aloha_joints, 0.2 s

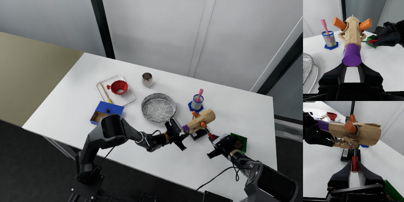R joints -14 100 -27 -73 -54 12, 332 -216 95, 65 60 -47, 74 -64 20, 15. L joints -52 117 -49 -11 -43 5, 327 -79 78, 67 -63 -40, -68 -73 1, 29. Camera -109 -50 928, 55 19 -82, 33 -95 -1
[-0.901, 2.044, -0.860, -0.201, -0.744, 0.082, 0.30, -0.248, 1.741, -0.468, -1.269, -0.935, 0.215, 0.15]

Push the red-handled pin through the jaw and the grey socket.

[-0.902, 2.049, -0.896, -0.218, -0.718, 0.099, 0.18, -0.248, 1.741, -0.468, -1.269, -0.935, 0.215, 0.00]
